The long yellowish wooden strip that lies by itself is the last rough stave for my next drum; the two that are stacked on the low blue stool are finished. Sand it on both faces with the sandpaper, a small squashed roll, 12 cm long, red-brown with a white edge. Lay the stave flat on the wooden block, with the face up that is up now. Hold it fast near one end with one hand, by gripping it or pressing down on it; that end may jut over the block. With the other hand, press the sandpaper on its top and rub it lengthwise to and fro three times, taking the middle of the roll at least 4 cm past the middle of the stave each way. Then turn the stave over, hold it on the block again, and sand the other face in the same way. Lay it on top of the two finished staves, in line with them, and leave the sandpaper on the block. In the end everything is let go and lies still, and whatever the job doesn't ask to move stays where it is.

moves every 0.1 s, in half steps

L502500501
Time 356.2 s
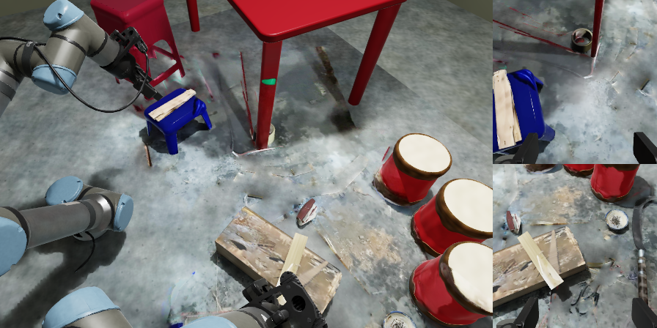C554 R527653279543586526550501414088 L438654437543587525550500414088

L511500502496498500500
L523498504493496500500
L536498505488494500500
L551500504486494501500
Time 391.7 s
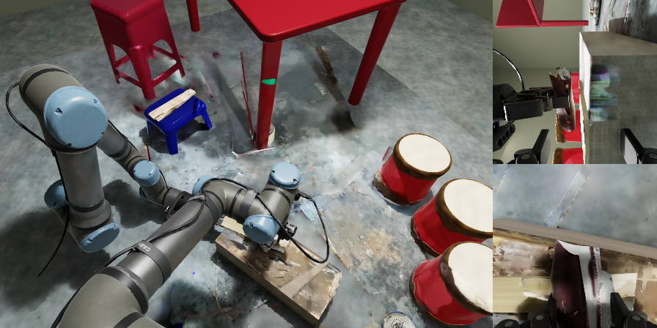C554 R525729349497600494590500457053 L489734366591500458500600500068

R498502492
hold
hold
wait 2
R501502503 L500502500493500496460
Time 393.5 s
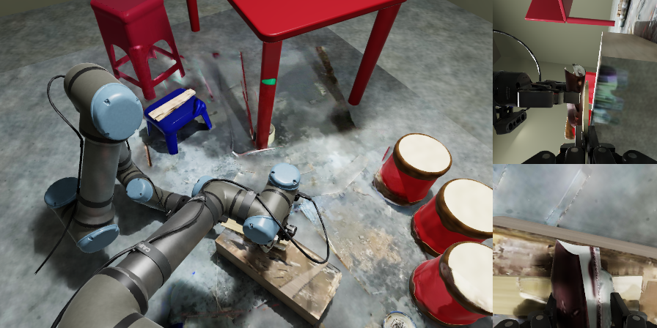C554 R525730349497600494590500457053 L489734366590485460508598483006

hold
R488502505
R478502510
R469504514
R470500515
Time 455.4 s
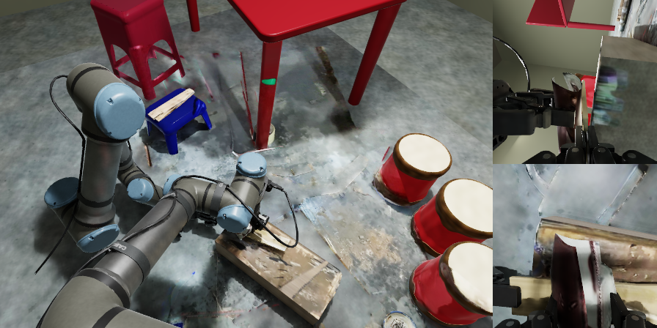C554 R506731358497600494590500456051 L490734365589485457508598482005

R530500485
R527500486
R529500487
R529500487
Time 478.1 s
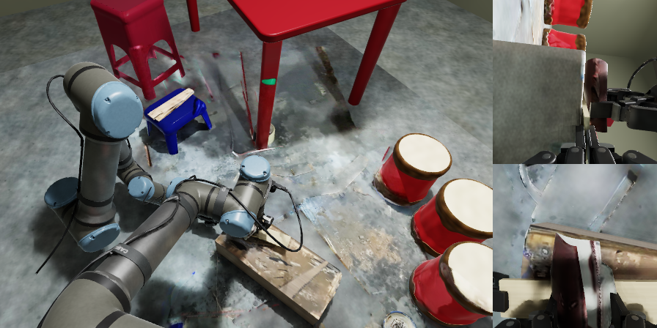C554 R509730358499600497590500457051 L490734365589485457492402518006

R489502503
R489502503
R487500502
R490500501
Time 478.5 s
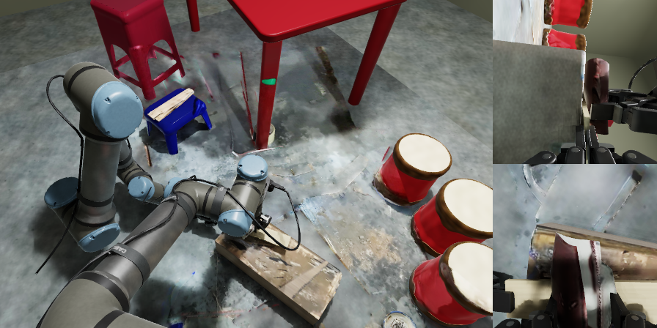C554 R507731359499600497590500457051 L490734365589485457492402518005

R490502501
R492502502
R492502502
R492500502
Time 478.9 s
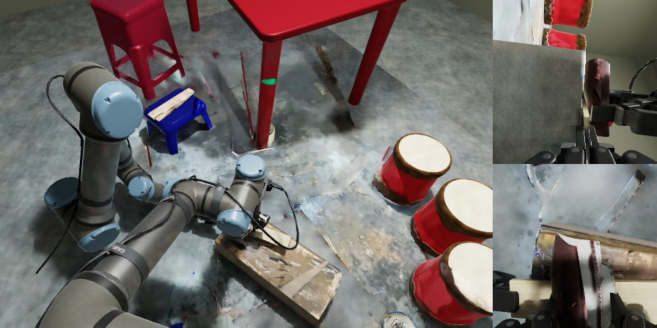C554 R506731360499600497590500457051 L490734365589485457492402518005

R493500500
R493500500
R495500501
R492500502
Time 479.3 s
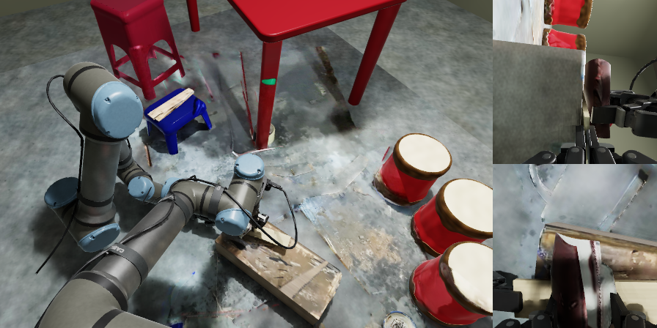C554 R505731360499600497590500457051 L490734365589485457492402518005

R493500500
R495500501
R495500501
R495500501
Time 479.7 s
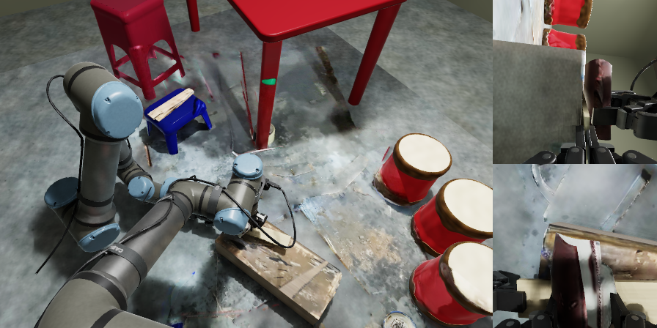C554 R504731360499600497590500457051 L490734365589485457492402518005

R495500501
R495502501
R495500501
hold
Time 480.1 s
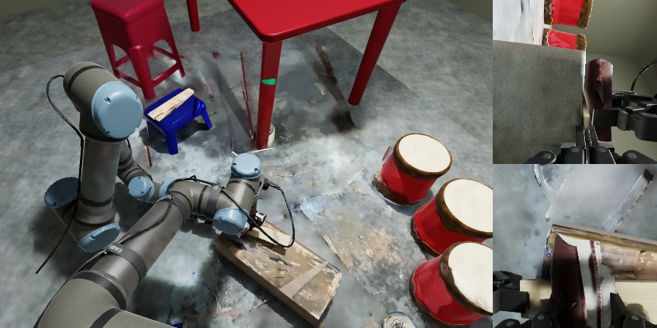C554 R504731361499600497590500457051 L490734365589485457492402518005

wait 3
R500502500
R500504500
R504502498
R507502495
R514500492
R520500489
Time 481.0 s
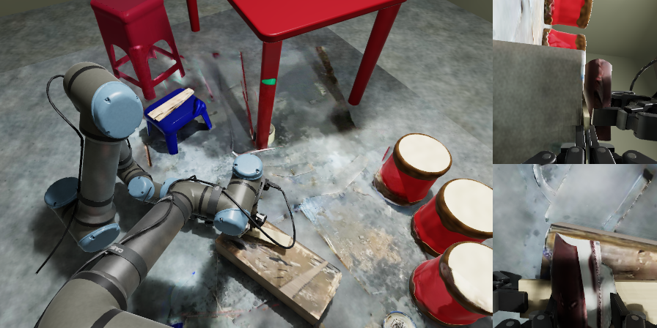C554 R504731360498600498590501457051 L490734365589485457492402518005

R527500486
R530498485
R532498484
R500500500
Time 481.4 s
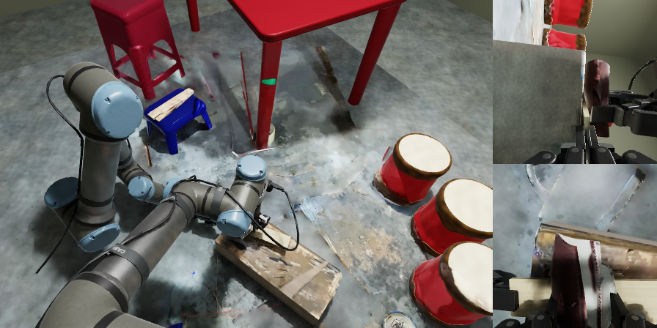C554 R506731359498600498590501456051 L490734365589485457492402518006

R500500500
R471502513
R488502505
R492500502
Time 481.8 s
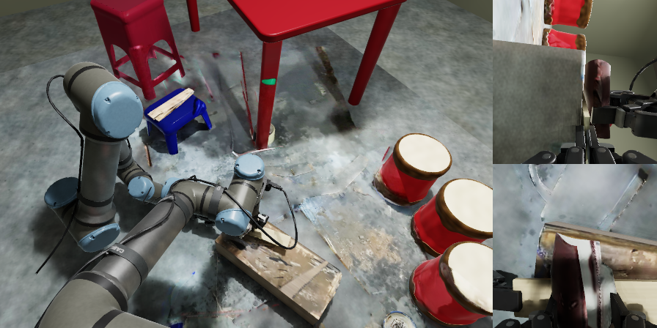C554 R505731360499600497590500457051 L490734365589485457492402518006

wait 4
R512500495
R522500490502502501490
R531500486
R531500486
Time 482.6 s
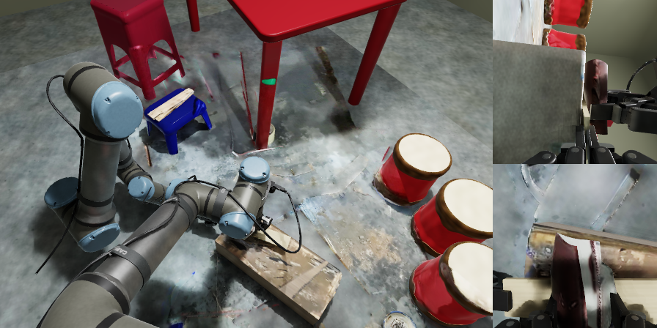C554 R508731358498600498590501456051 L490734365589485457492402518006

R526500487
R529500487
R530500485
R532500484
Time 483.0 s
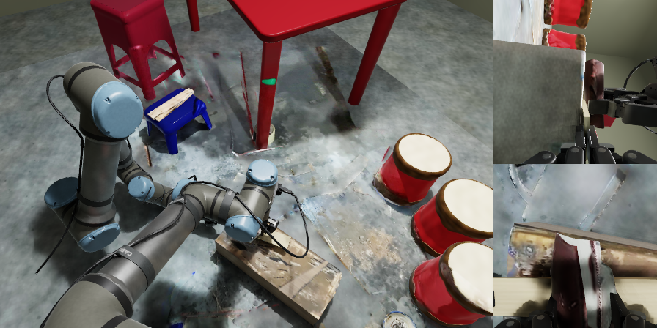C554 R513730356498600498590501456051 L490734365589485457492402518006

R532500484
R529500487
R529502487
R529502487
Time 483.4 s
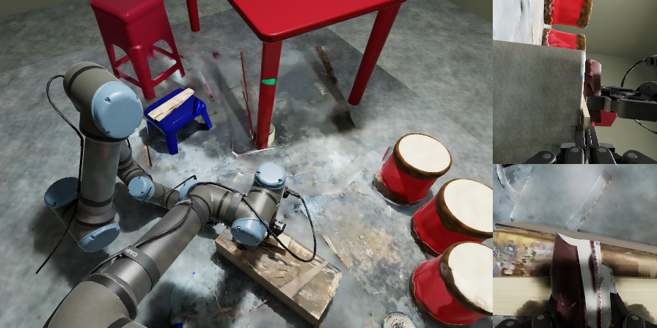C554 R518730353498600498590501456051 L490734365589485457492402518006

R532502484
R532500484
R532500484
R531500486
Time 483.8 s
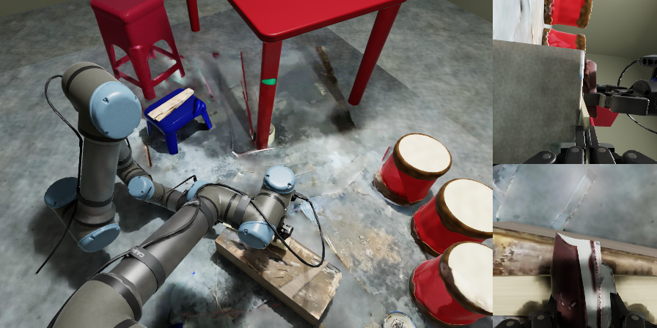C554 R523730350498600498590501456051 L490733365589485457492402518006

R528500488
R507502500
R486502508
R473504514
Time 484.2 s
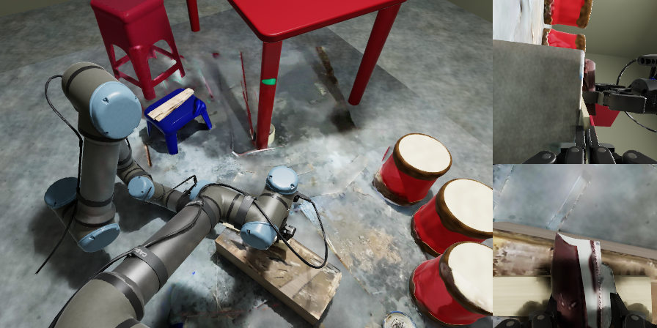C554 R524730350498600498590501456051 L490733365589485457492402518006

R471502513
R472502516
R475500515
R475502515
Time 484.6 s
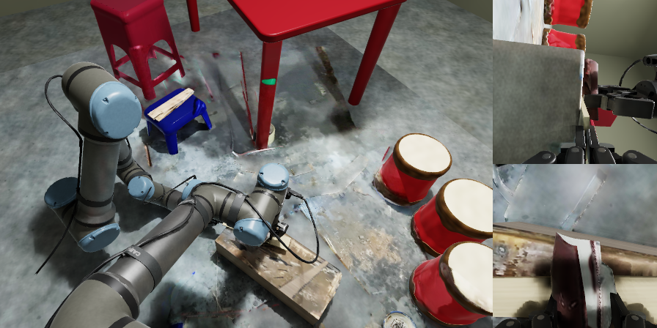C554 R519730353498600498590501456051 L490733365589485457492402518006

R474502513
R470502515
R470502515
R472502516
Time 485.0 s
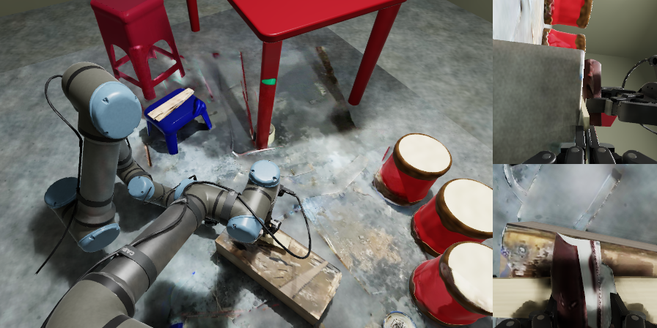C554 R513730355498600498590501456051 L490733365589485457492402518006

R474502513
R476502514
R477502512
R480502511
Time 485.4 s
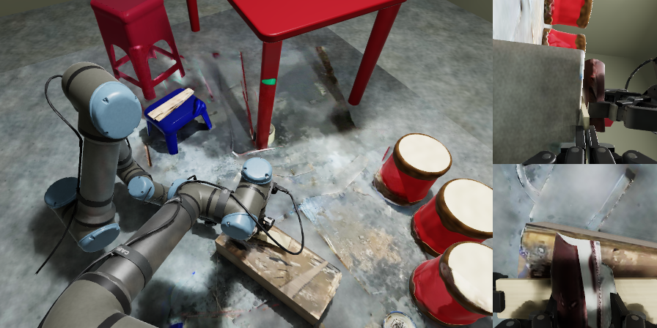C554 R510731357498600498590501456051 L490733365589485457492402518006

R481502509
R483502509
R485502510
R486502508
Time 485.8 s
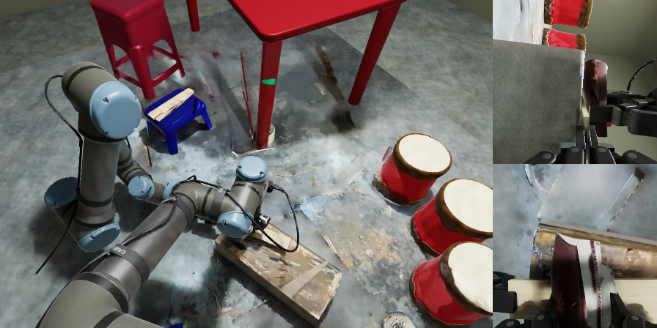C554 R506731359498600498590501456051 L490733365589485457492402518006

R487502506
R490502506
R490502506
R489502507
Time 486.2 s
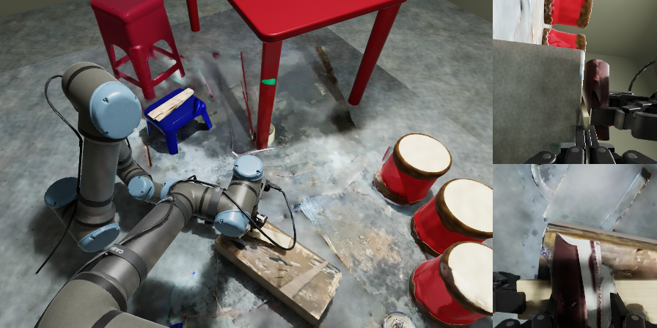C554 R504731360498600498590501456051 L490733365589485457492402518005

R496502502
R505500499
R513500494
R519498491
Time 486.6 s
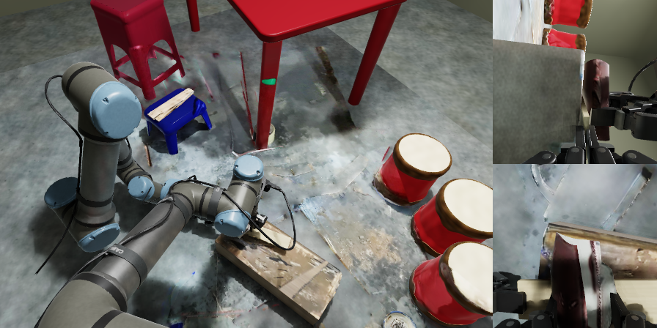C554 R504731360498600498590501456051 L490733365589485457492402518005

R525498489
R529498487
R530498488
R531498486
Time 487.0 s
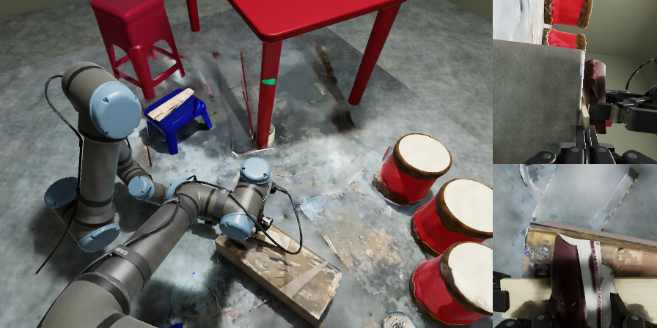C554 R509731357498600498590501456051 L490733365589485457492402518005

R531498486
R531498486
R531498486
R530498488
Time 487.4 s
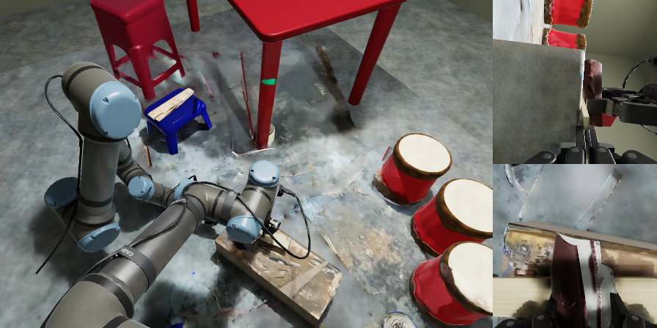C554 R514730355498600498590501456051 L490733365589485457492402518005

R528500488
R518500492
R518500492
R517500494
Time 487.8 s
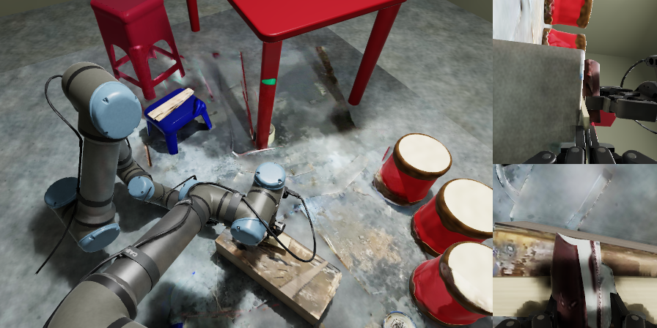C554 R518730353498600498590501456051 L490733365589485457492402518005

R521500492
R518502492
R516500493
R515500495
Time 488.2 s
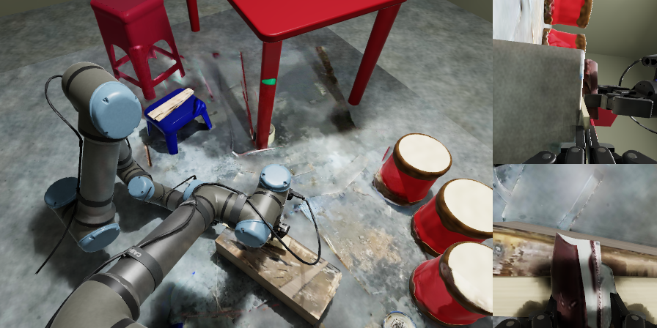C554 R520730352498600498590501456051 L490733365589485457492402518005

R515500495
R515502495
R512502495
R511502497
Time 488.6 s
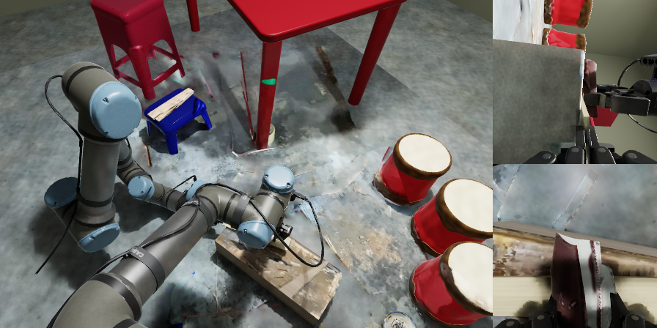C554 R522730351498600498590501456051 L490733365589485457492402518005

R511500497
R509500496
R509500496
R508502498
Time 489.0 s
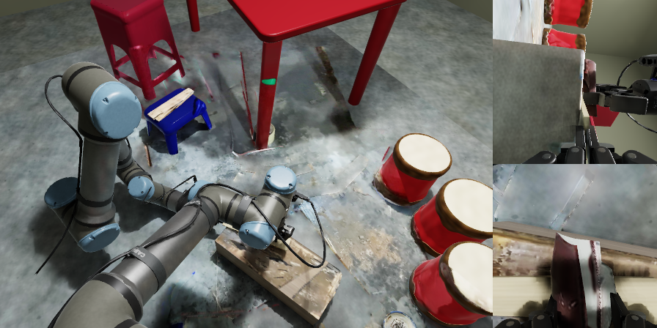C554 R523730350498600498590501456051 L490733365589485457492402518005

R508502498
R508502498
R508500498
R508500498
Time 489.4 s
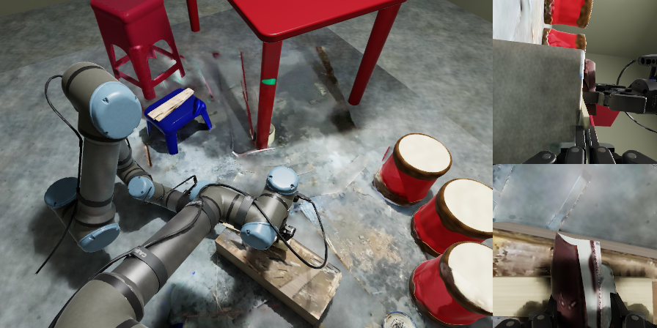C554 R524729350498600498590501456051 L490733365589485457492402518005

R508502498
R508502498
R508502498
R508500498
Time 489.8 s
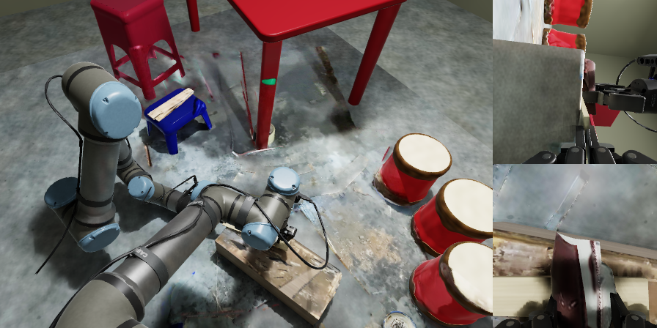C554 R525729349498600498590501456051 L490733365589485457492402518005

R508502498
R506502497
R505502499
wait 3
R492502507
R480502511
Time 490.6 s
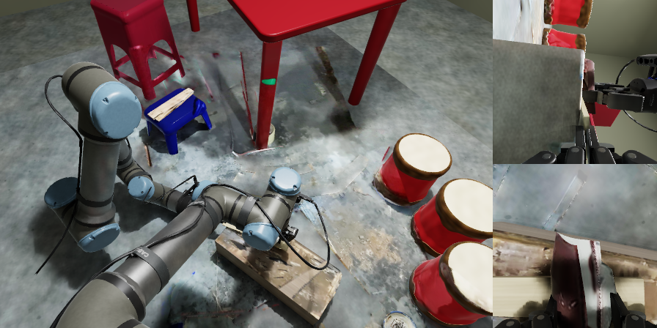C554 R526729349498600498590501456051 L490733365589485457492402518005

R470502515 L500504500
R469500514 L500504500
R469500514 L500504500
R500500500 L500500500
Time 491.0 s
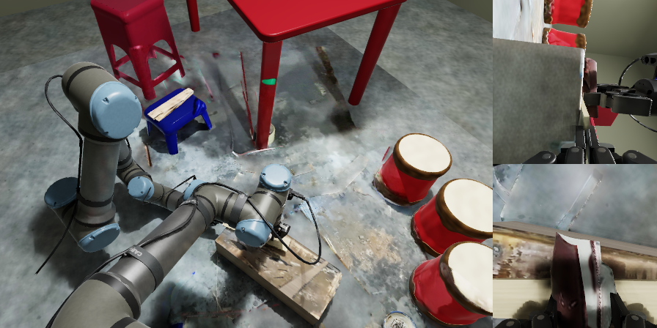C554 R520730352498600498590501456051 L489733365589485457492402518006

R500500500 L500500500
L500496500
R491502504
L499496502
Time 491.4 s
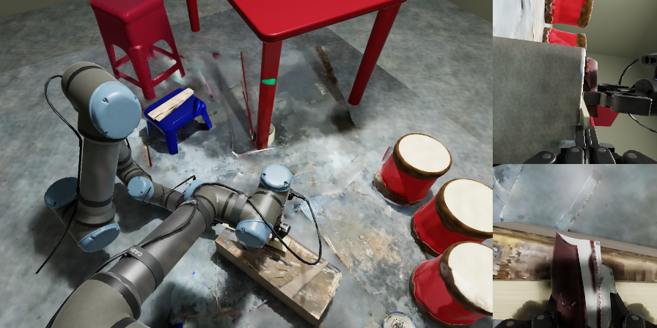C554 R521730352498600498590501456051 L489733365589485457492402518006

L500486500
L500486500
L502490501
hold
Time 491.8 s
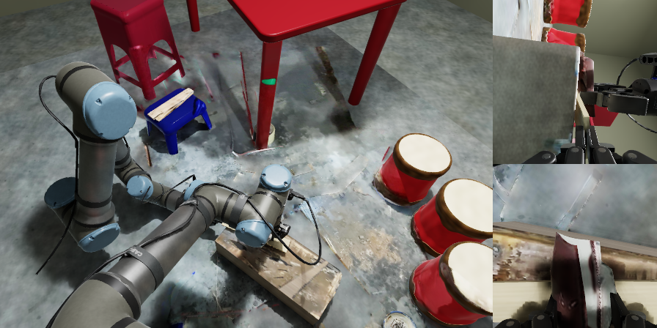C554 R521730352498600498590501456051 L489732365589485457492402518006

hold
hold
R490498506
R481498509498500499490
R473500514
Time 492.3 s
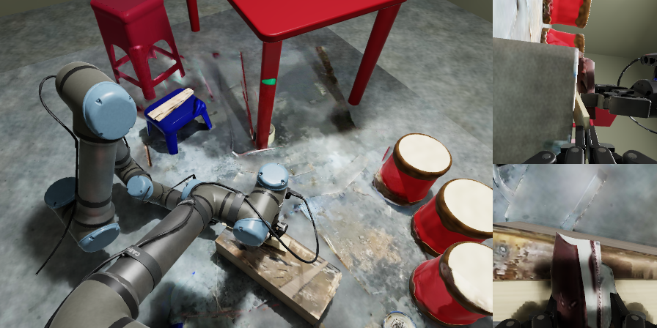C554 R518730353498600498590500456051 L489732365589485457492402518006

R474502513
R471502513
R471502513
R470502515
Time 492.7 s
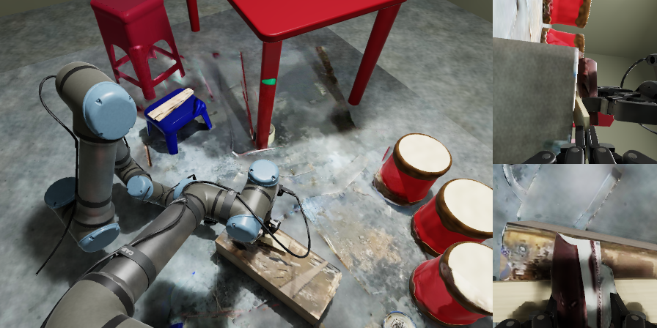C554 R513730355499600497590500456051 L489732365589485457492402518006

R473502514
R473502514
R476502514
R477502512
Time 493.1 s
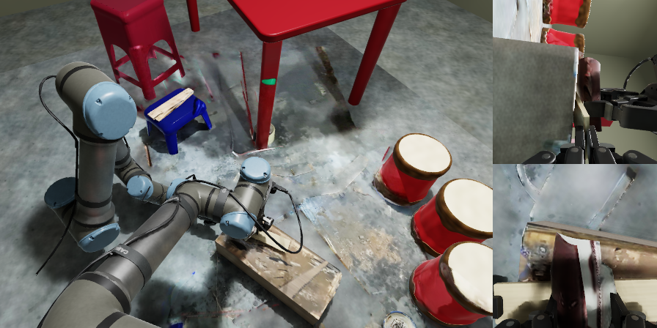C554 R509731358499600497590500456051 L489732365589485457492402518006

R480502511
R481502509
R482502511
R483502509
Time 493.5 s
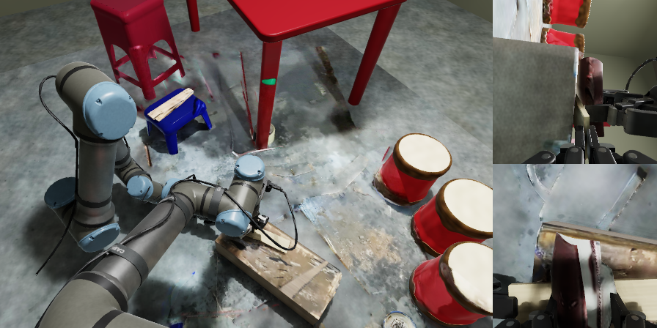C554 R505731360499600497590500456051 L489732365589485457492402518006

R486502508
R487502506
R495500501
R504500498
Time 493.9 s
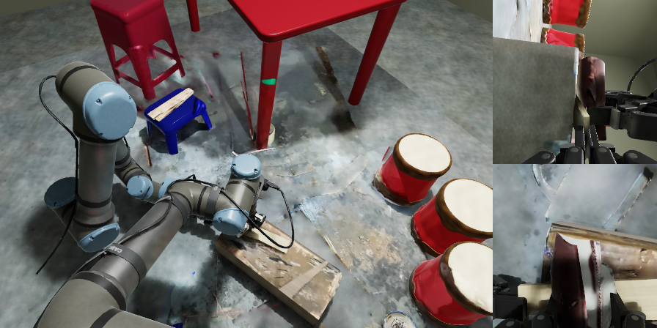C554 R503731360499600497590500456051 L489732365589485457492402518006

R511500493
R516498493
R518498492
R519498491
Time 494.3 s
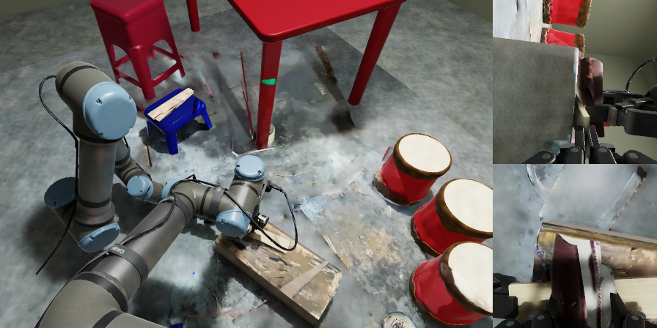C554 R506731359498600497590500456051 L489732365589485457492402518006

R522498490
R522496490
R527496490
R528496488
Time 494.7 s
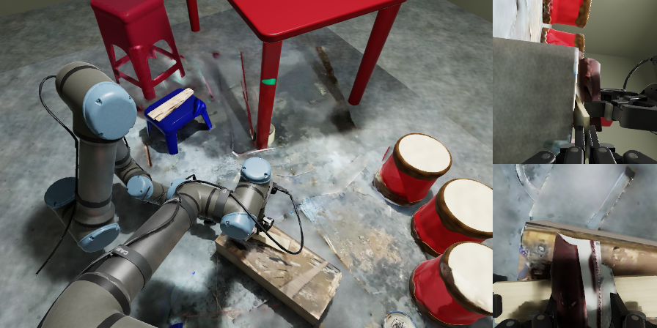C554 R510731357498600497590500456051 L489732365589485457492402518006

R530498488
R531498486
R531498486
R531498486
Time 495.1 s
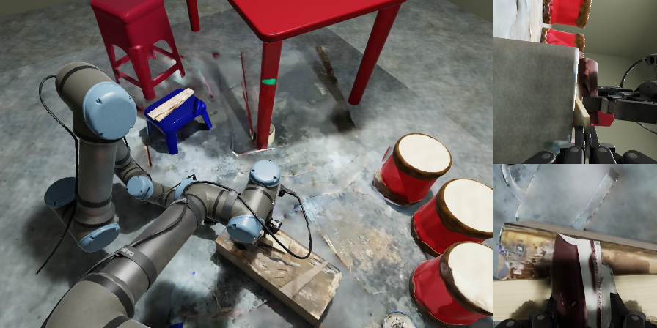C554 R515730354498600497590500456051 L489732365589485457492402518006

R530500488
R520500493
R519500491
R523500488
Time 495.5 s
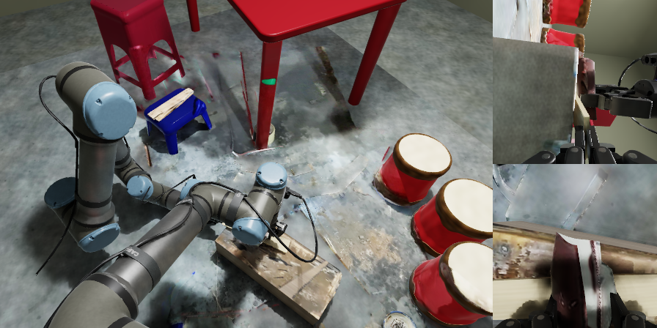C554 R519730352498600497590500456051 L489732365589485457492402518006

R531498486
R530498488
R531500486
R528500488
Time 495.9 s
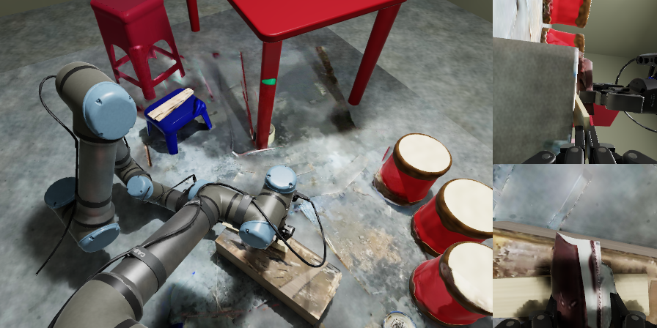C554 R524729350498600497590500456051 L489732365589485457492402518006

R505502499
R485502510
R471504513
R472500516
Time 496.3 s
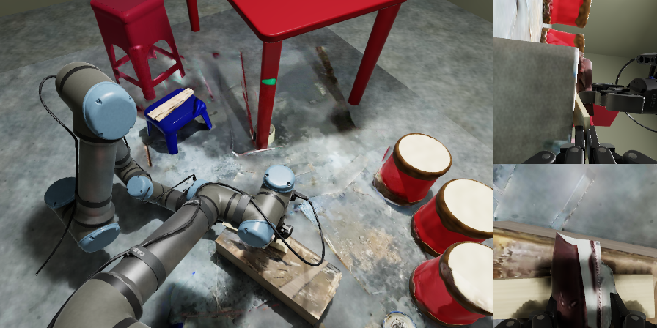C554 R522730351498600497590500456051 L489732365589485457492402518006

R472500516
R476500514
R474502513
R473502514
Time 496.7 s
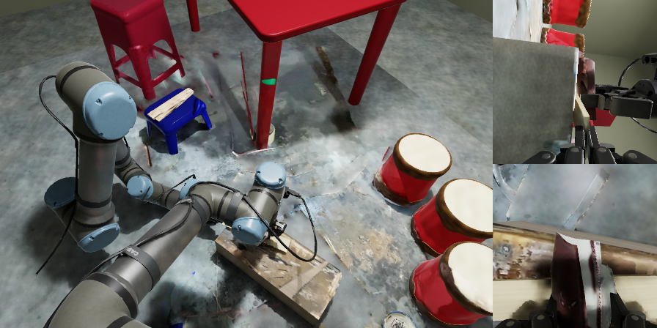C554 R517730353499600497590500456051 L489732365589485457492402518006

R470502515
R470502515
R471502513
R473502514
